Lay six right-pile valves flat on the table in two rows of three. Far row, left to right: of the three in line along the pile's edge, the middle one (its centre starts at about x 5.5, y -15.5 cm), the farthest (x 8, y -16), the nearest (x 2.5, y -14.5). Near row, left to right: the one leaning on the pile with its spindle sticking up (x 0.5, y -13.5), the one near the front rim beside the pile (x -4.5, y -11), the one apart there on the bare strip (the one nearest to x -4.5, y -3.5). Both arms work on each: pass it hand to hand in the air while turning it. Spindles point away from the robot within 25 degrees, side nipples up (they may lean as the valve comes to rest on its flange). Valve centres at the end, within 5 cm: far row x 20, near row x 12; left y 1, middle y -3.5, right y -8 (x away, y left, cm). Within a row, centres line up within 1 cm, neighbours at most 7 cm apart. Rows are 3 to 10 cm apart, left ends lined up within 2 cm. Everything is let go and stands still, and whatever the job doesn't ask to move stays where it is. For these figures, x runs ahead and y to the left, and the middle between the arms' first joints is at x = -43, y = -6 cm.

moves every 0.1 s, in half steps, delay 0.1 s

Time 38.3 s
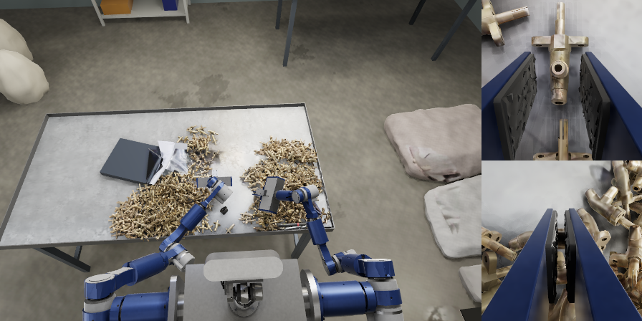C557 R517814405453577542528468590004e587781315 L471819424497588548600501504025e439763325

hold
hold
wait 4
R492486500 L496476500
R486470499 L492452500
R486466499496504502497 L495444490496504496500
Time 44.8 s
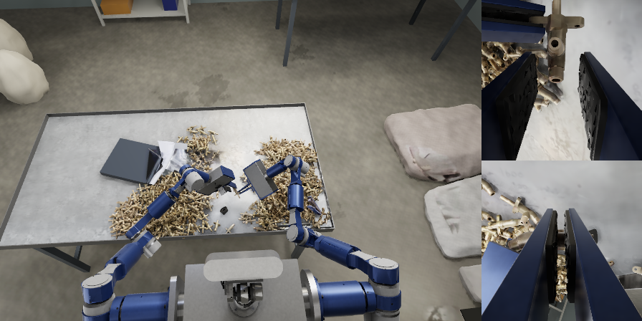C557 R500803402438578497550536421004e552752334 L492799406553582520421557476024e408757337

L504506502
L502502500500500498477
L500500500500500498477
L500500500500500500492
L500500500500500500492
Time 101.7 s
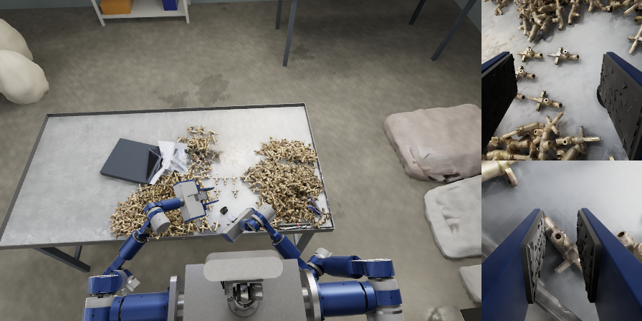C557 R490815368473590535571494570020e566777310 L473785390563562547534533412050e388778307

R506476494495480488536
R504482496493474486514
R506484498493472486500
R504484500493472486500
R504484500491472486500e478468533
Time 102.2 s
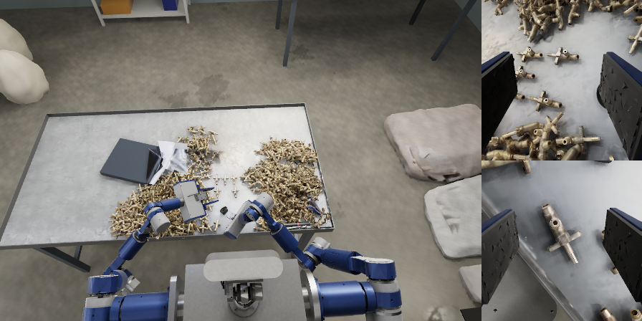C557 R492808367478594524553491584055e563771318 L473785390563562547534533412050e388778307

R504484500491472486500
R504484500491472488500
R504484500491470488500
R504484500489470487500
R502490500490474492500
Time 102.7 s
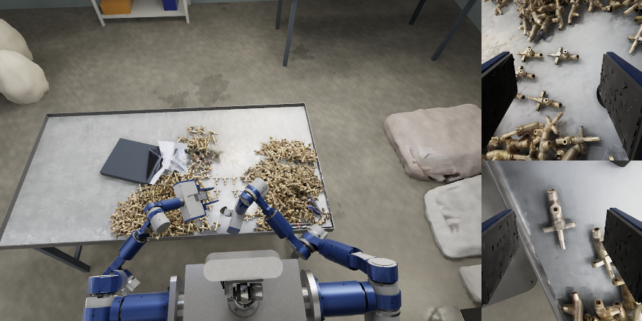C557 R493805367486598510526494596055e558762327 L473785390563562547534533412050e388778307

R502496500492476494500
R502504500494486496500
R500508500
R498510500498498498500
R498510500
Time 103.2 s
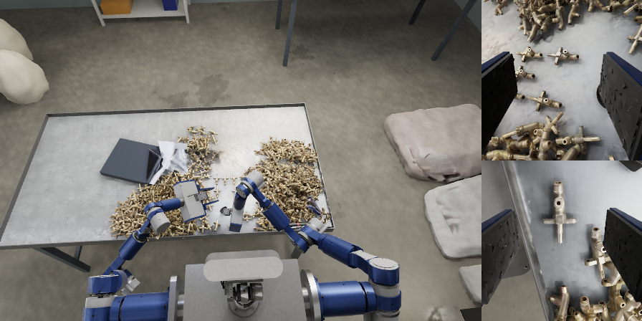C557 R493805367490599503513499599055e557757331 L473785390563562547534533412050e388778307

R498510500500498500500
R498510500500496500500
R500506500
hold
hold
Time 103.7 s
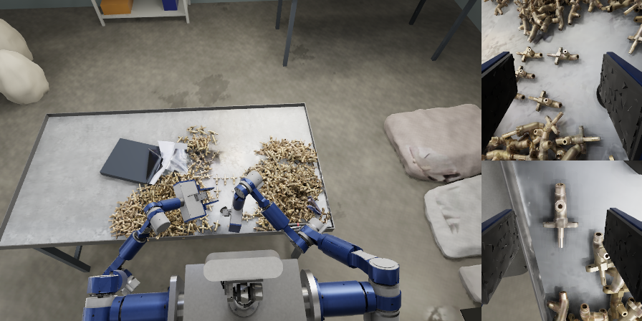C557 R493807367490599502511499599055e557758331 L473785390563562547534533412050e388778307

hold
R518514497500500500460
R536526496502500502460
R526520495502500500482
R518520497500500500495
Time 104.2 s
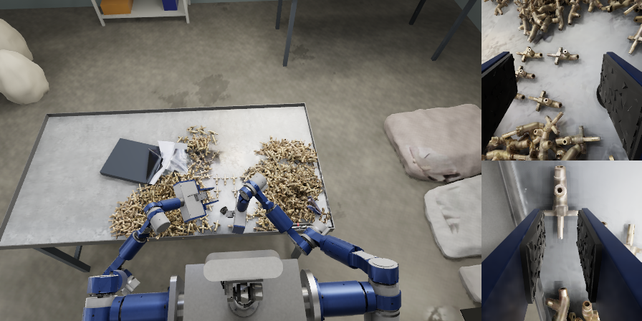C557 R497810366490599502511499599019e560761330 L473785390563562547534533412050e388778307

R518524497
R514520497
R506520498502498500500
R502520500
R502518500
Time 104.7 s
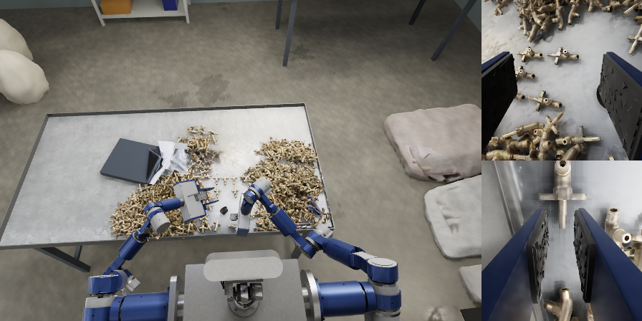C557 R500815365489599503510498599016e564765328 L473785390563562547534533412050e388778307

R502512500
R500510500
R500512500
R500510500
R500510500
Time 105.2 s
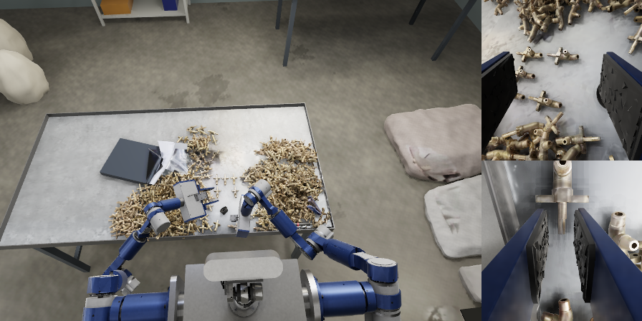C557 R500818366488599503510498599016e565766327 L473785390563562547534533412050e388778307

R498510500
R500504500500500500484
R500500500500500500484
hold
hold
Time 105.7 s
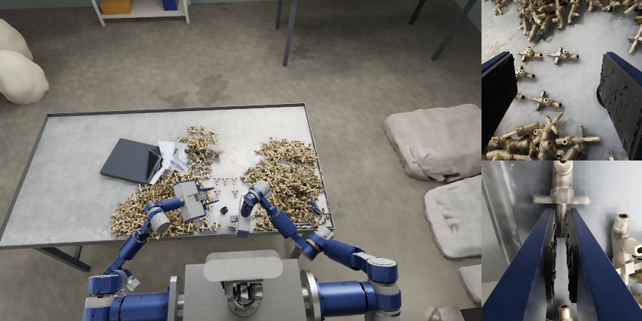C557 R499819366488599503510498599005e565766327 L473785390563562547534533412050e388778308

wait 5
R494476506500496500496 L510500500
R489452513502492502496 L522502501
R489450521504488504496 L526502501
R491456528504484506496 L524502501
R494468540506478508496 L524502499
R500478548508472508496 L524502499
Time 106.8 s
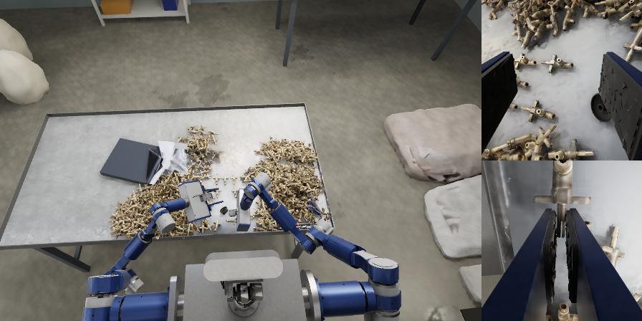C557 R497809371485599504497495600005e564761332 L478786389563562546533532411050e392779308

R503484552510470508496 L524504501
R503490554511468511496 L522504501
R505492556511468511496 L516504503
R505490556511470511496 L512506505
R505490558514470509496 L510506504
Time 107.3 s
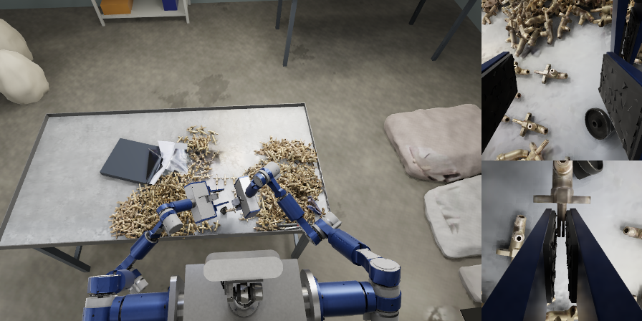C557 R498806385474596508468484593005e570758338 L483788389563562546533532411050e396780309

R505492558514470509496 L508506504
R502494532508482506496 L504504504
R503494526506486504496 L504504502
R502494534510480504496 L506504502
R500494534510482506496 L504504504
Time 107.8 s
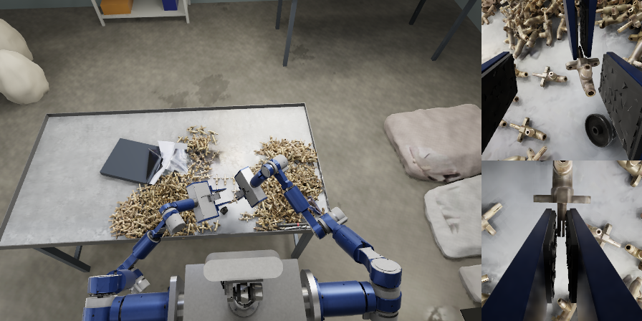C557 R498804396466593510449473582005e574754342 L485789390563562546534532411050e397780309

R503496520504492504496
R503496516504494502496 L502502502
R501498518506490502496 L504502502
R501498516506490502496
R501498514504492502496 L502502500
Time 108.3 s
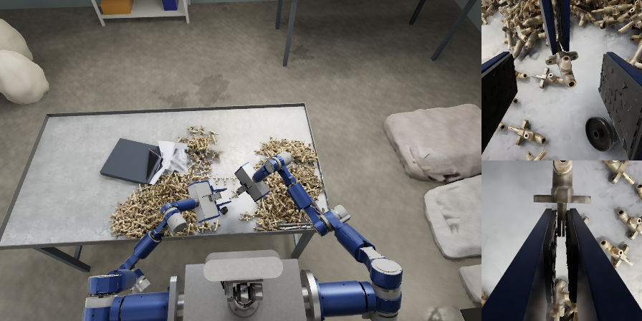C557 R499803402462592512442466574005e576753344 L486790391563562546533532411050e398780309

R501498512
R500498510502496502496 L500502502
R500496510504494502496 L502502502
R502498510504494502496
R500498508
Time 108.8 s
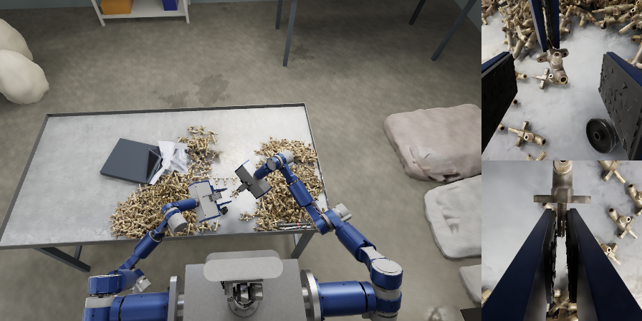C557 R499803405459591512438463569005e577752345 L486790391563562546533532411050e398780309

R500498504
hold
hold
hold
L515510515502502500472
L527520525504504500472
